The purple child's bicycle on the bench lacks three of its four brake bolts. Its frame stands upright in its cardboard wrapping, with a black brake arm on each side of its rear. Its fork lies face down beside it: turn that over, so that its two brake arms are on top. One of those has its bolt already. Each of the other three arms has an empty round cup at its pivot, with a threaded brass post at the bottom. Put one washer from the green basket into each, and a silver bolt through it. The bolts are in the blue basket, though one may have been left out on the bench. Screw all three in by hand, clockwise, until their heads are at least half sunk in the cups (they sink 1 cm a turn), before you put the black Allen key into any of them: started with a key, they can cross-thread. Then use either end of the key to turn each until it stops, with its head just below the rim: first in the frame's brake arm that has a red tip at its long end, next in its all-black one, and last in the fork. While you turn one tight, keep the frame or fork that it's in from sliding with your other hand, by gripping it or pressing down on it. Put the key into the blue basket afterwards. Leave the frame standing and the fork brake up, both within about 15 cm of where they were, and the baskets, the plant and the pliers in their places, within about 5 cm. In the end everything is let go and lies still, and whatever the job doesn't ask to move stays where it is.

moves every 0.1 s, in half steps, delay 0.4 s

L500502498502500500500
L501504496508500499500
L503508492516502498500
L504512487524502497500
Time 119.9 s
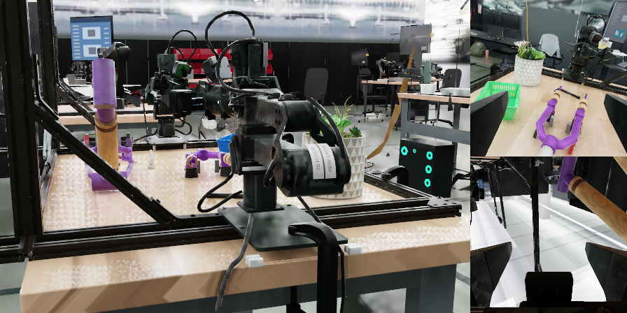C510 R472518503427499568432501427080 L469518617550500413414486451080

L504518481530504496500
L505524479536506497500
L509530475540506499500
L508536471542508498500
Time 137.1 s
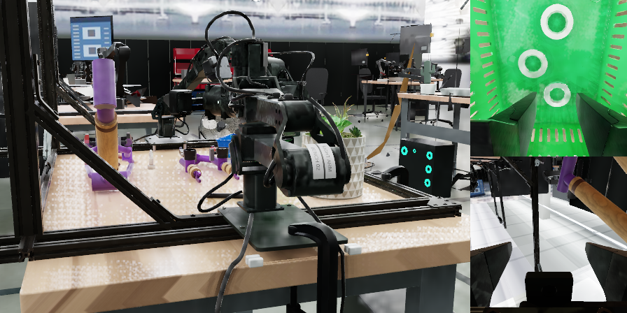C510 R472518503427499569431501427080 L525567580500600498423499437031

L500508498
L500510500
L500510500
L500510500
L500510500
L500508500500500500470
L500502500500502500470
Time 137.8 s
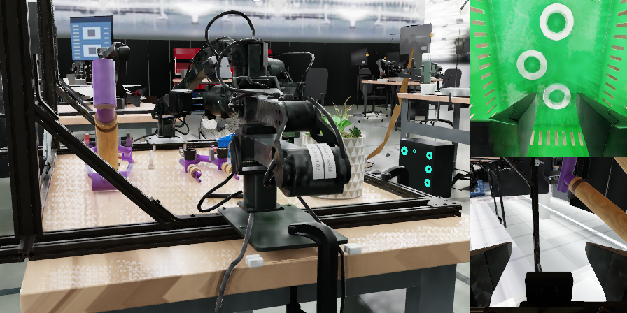C510 R472518503427499569431501427080 L524568580500600498423499437031

L498502502500500502478
L500502500500500502478
L500502500500500500478
hold
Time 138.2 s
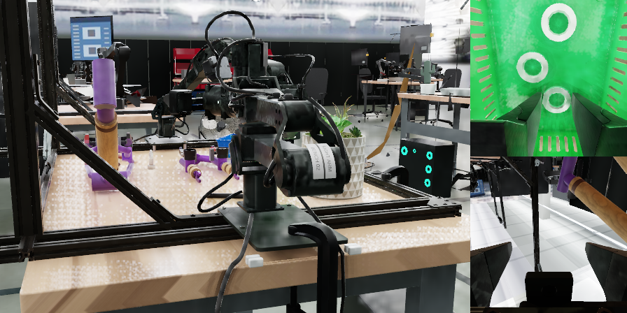C510 R472518503427499569431501427080 L525569580501600498423499437024

hold
hold
hold
L498468502
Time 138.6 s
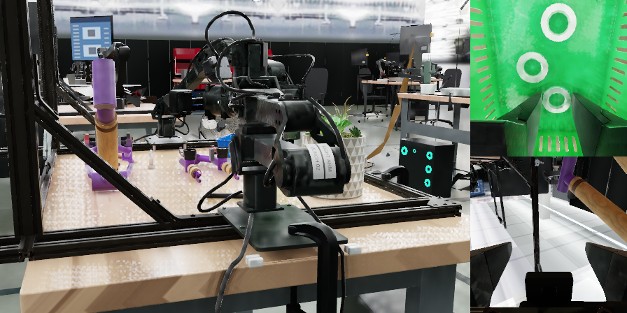C510 R472518503427499569431501427080 L525569580501600497423499437024

L496432503498500498490
L496410503
L498408502495500497490
L500424502486500486490
L500440502477500477490
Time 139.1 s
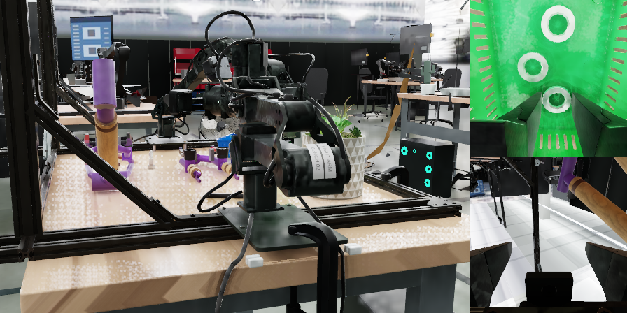C510 R472518503427499569431501427080 L524566581500600498423499437024

L502468498481500482490
L502486500493500493490
L500496502
hold
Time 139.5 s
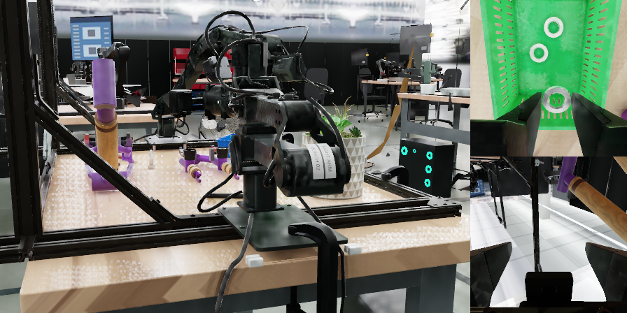C510 R472518503427499569431501427080 L524549581509599489423499437024

L502496500
L502494500
L502496500
hold
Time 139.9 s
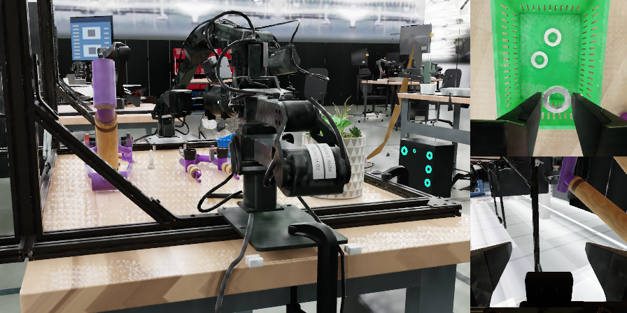C510 R472518503427499569431501427080 L524548581511598486422500437024

hold
L485500492500500502490
L446504473503498508490
L396504452506498511490
L355504441508496515490
L331506446512494516490
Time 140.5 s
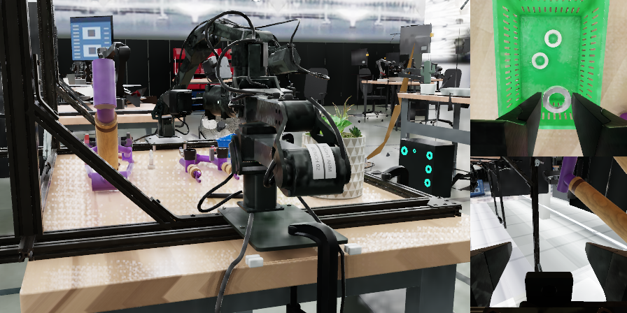C510 R472518503427499569431501427080 L524547580511598486423500437024

L325504459514494514490
L337502476514494510490
L371500489511494507490
L421500497508496503490
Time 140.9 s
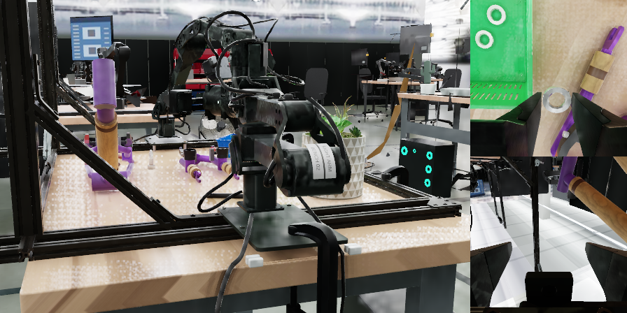C510 R472518503427499569431501427080 L502548571504599491424497435024

L470502500
L496500501
hold
hold
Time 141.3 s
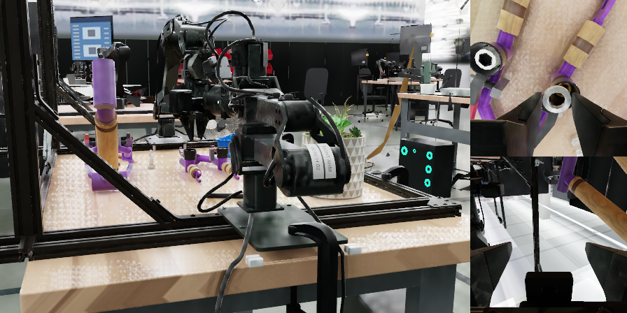C510 R472518503427499569431501427080 L473548566499600499427499432024

hold
hold
hold
L500504500
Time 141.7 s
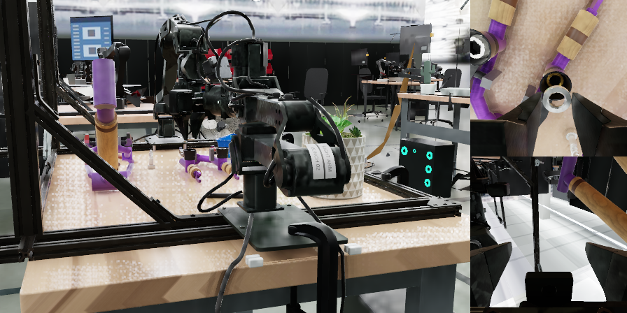C510 R472518503427499569431501427080 L471548566499600500427499432024

L500508500
L498512500
L498512500
L500510500
L500512500
L500510500
L500512500
L500510500
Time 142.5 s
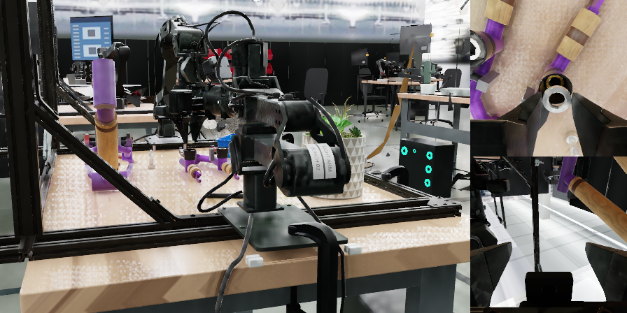C510 R472518503427499569431501427080 L471550566499600500427499432024

L500512500
L500512500
L500510500
L500506502502500500514
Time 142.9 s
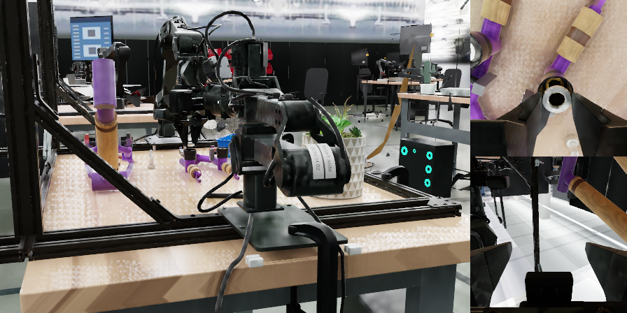C510 R472518503427499569431501427080 L471552566499600500427499432024

L500502500500500500510
L500500500500500500508
hold
hold
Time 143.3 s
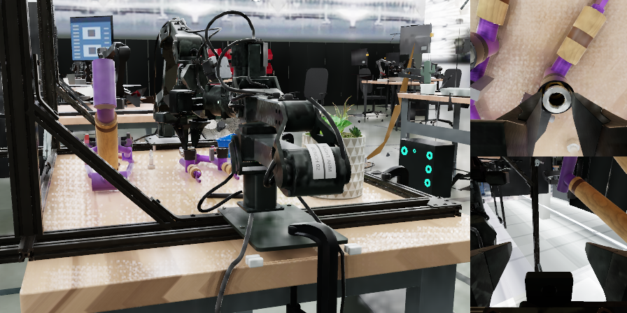C510 R472518503427499569431501427080 L471554566499600501427499432024

hold
hold
hold
hold
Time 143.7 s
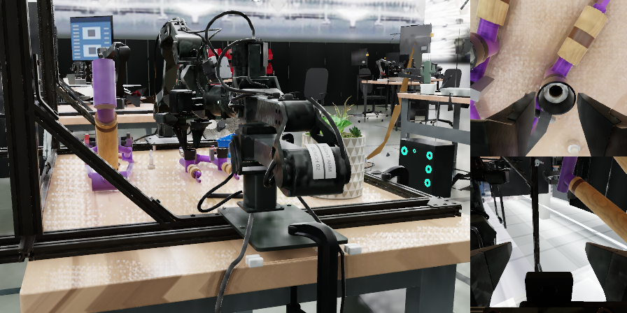C510 R472518503427499569431501427080 L471554566499600501427500432033

hold
L498474500
L498448500
L500460502
L500488502
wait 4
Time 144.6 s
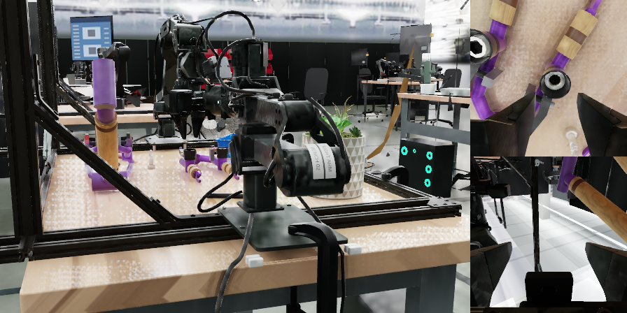C510 R472518503427499569431501427080 L471547566499600501427500432033

L516502498500492498500
L560504496497472494500
L615508498492446489500
L663512508490424485500
L689514525490412483500
L692512542489408481500
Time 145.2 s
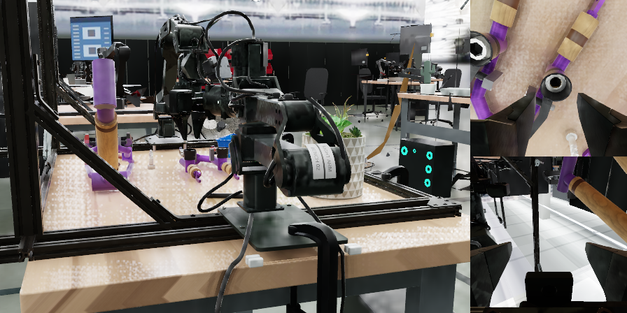C510 R472518503427499569431501427080 L473548566500600500429500429033

L677510552489416481500
L641508553490432485500
L588504538493456491500
L534502515497482496500
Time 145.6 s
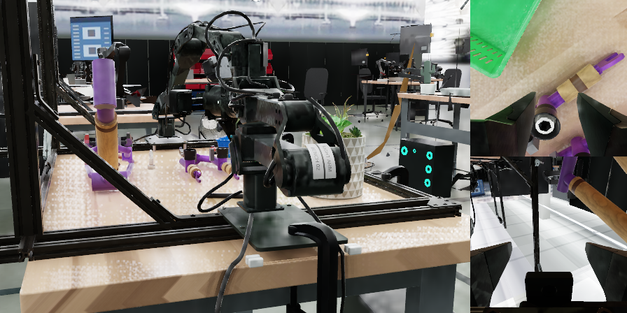C510 R472518503427499569431501427080 L511551571514599498482500402033

L506502499
hold
hold
hold
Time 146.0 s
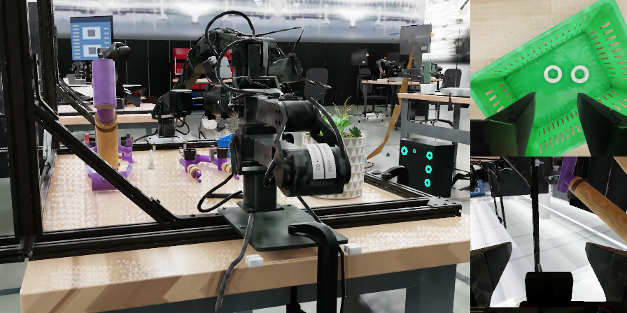C510 R472518503427499569431501427080 L530552579522598500516496401033

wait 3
L506528499502500502500
L518580500507500505500
L521598503507500505500
L513558504
L502514502
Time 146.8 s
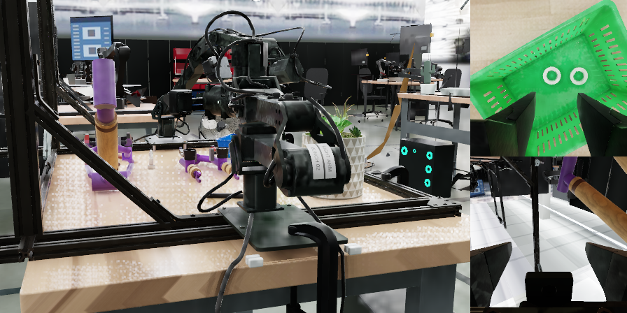C510 R472518503427499569431501427080 L530553579522598500516496401033

hold
hold
hold
L502502498
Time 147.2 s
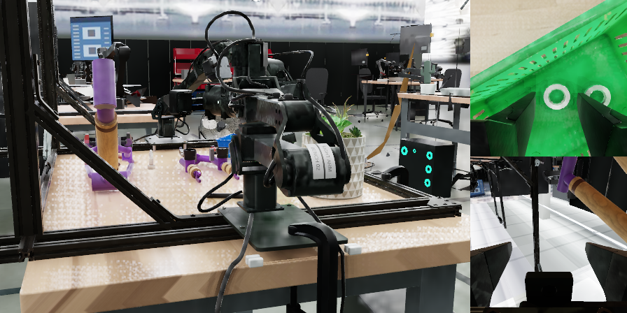C510 R472518503427499569431501427080 L533566580520598503516500401033

L502506500
L502510500
L502512502
L502512502
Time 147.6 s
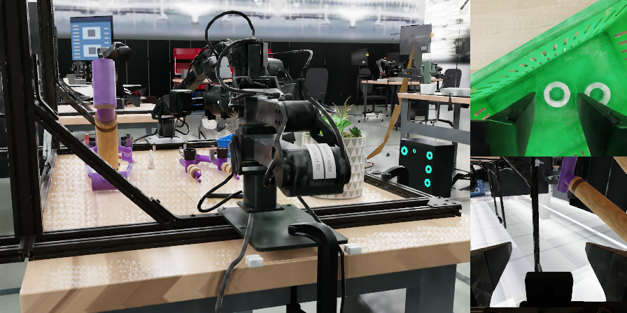C510 R472518503427499569431501427080 L533566579520598503516500401033

L502510502
L500506500502500502468
L500502500500500500468
L500500500500500500478
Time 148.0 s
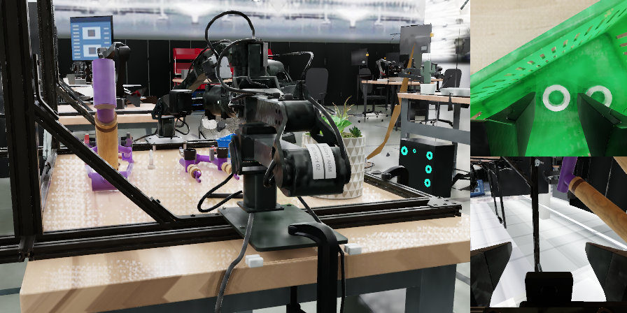C510 R472518503427499569431501427080 L533568579520598503516499401033

L500502502500500500478
L500500500500500500478
hold
hold
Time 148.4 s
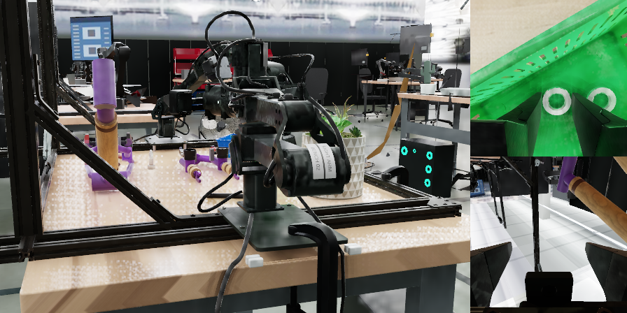C510 R472518503427499569431501427080 L533569579519598503516500401024

hold
hold
hold
hold
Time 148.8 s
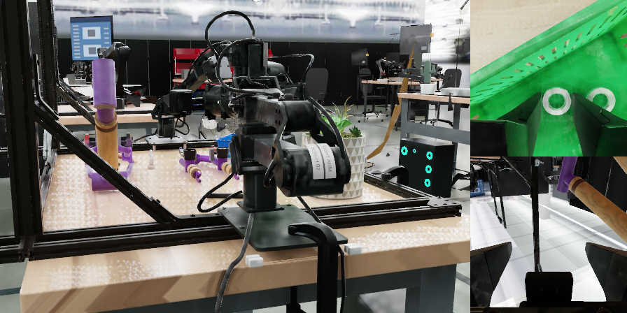C510 R472518503427499569431501427080 L533569579519598503516500401024

L492466499498500498490
L484432498
L482412498495500497490
L482412498495500495490
L488448498
L496480501
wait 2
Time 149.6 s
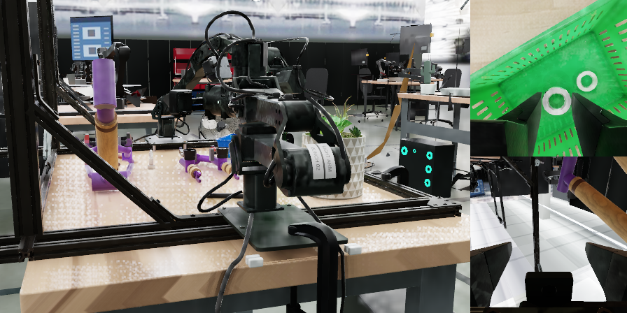C510 R472518503427499569431501427080 L530554579522598501515497401023

L488490487498506498490
L449468452493524491490
L399440413487546482490
L350418391482564474490
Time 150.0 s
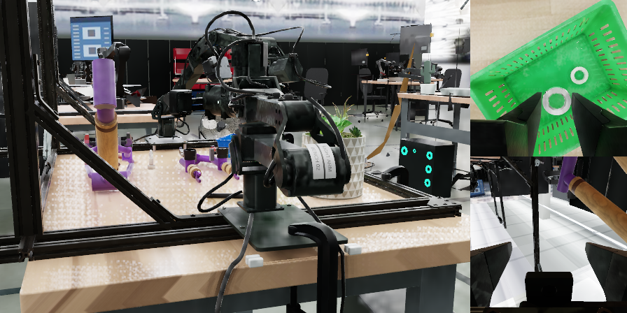C510 R472518503427499569431501427080 L530552579522597500515497401023

L316404394480572470490
L305404416478572471490
L312412441476566475490
L349432470479552481490
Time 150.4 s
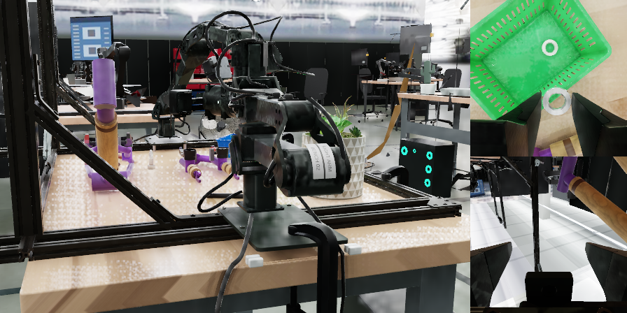C510 R472518503427499569431501427080 L516544567529595489494490401023

L406458489486530488490
L461482497495512495490
L494496501
hold
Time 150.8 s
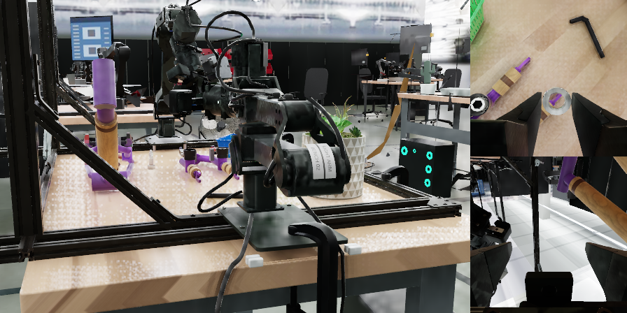C510 R472518503427499569431501427080 L479526551533585459447481418023

hold
hold
L484506498502506498490
L436518493505522495490
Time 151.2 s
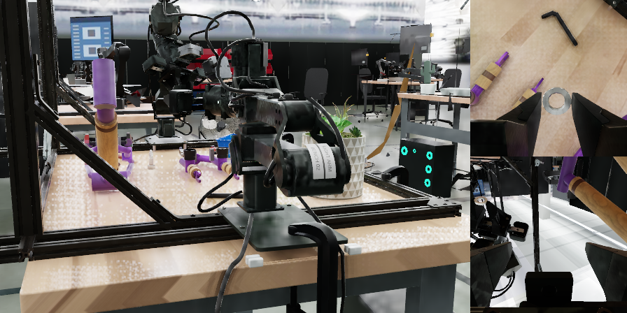C510 R472518503427499569431501427080 L471522550532582453438480424023

L374536491511542490490
L324548500514558486490
L300554517514568484490
L303558537514570482490
L321552549512564482490
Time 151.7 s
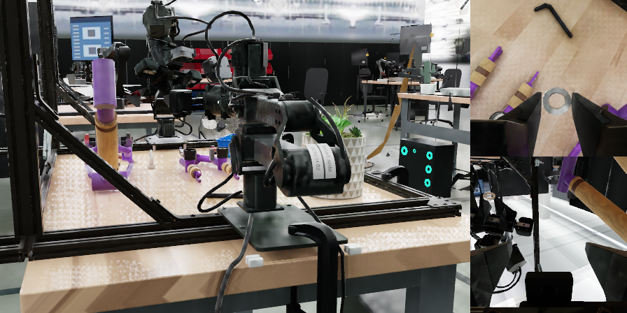C510 R472518503427499569431501427080 L459526549527583452428485433023

L361542549508552485490
L416526536505532491490
L468510517501514496490
L496500503
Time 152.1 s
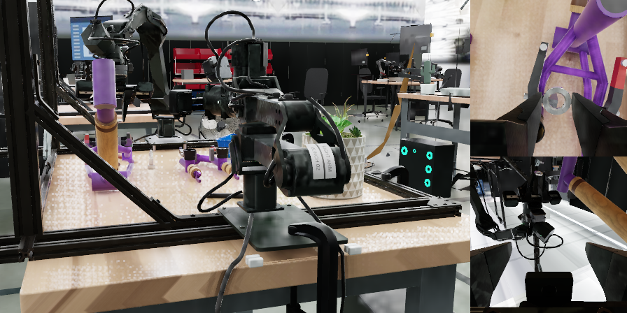C510 R472518503427499569431501427080 L424535554515585450405498468023

hold
hold
hold
hold
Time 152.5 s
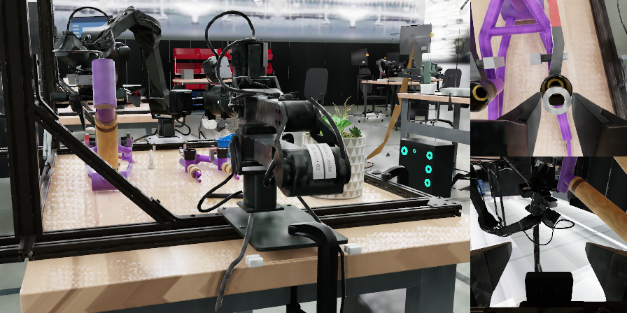C510 R472518503427499569431501427080 L409540560510586450401504487023

hold
L502504498
L499506496
L499508496
L499512496498498500490
L499512496
L499512496
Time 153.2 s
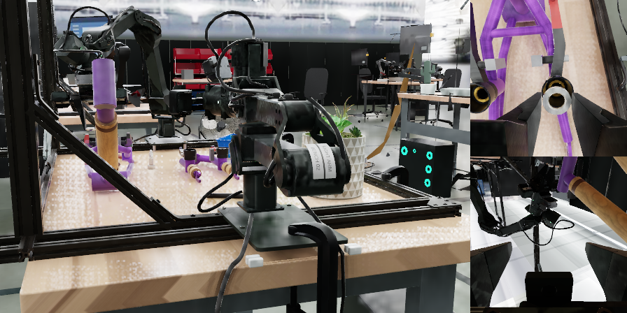C510 R472518503427499569431501427080 L409540559510586450401504487023

L499510496
L499510496
L499512496
L499512496
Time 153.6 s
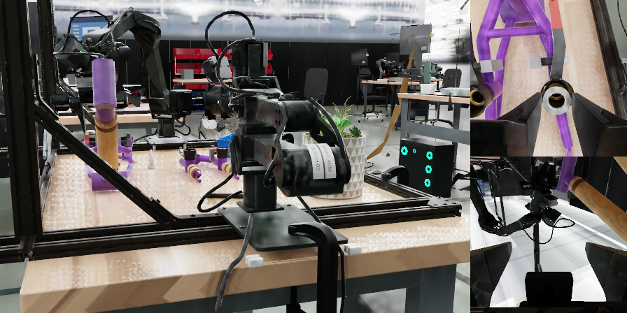C510 R472518503427499569431501427080 L409542558510585449401503487023

L499508496
L500508498500500500514
L500504500500500500510
L500502500500500500508
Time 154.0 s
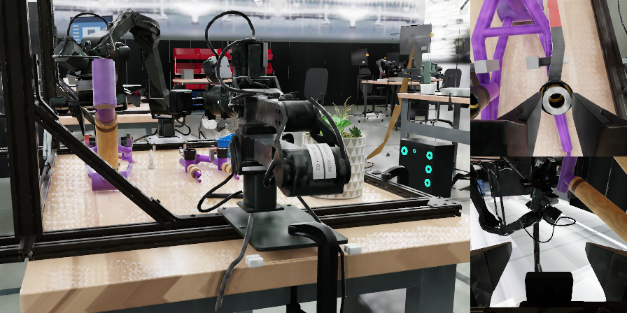C510 R472518503427499569431501427080 L409544558510585449401503487023

hold
hold
hold
hold
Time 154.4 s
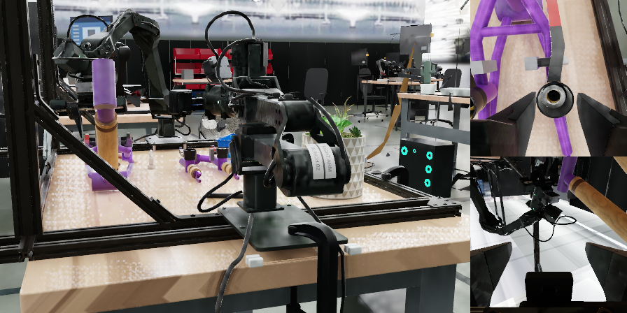C510 R472518503427499569431501427080 L409545557510585449401503486033

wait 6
L496478515
L494456529
L497446523
L499448508
L502470500
L500486500
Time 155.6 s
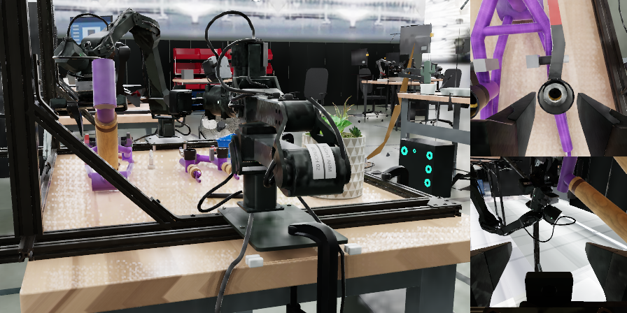C510 R472518503427499569431501427080 L408541560510585449401503487033

hold
hold
L507500495
L528502484502496500500
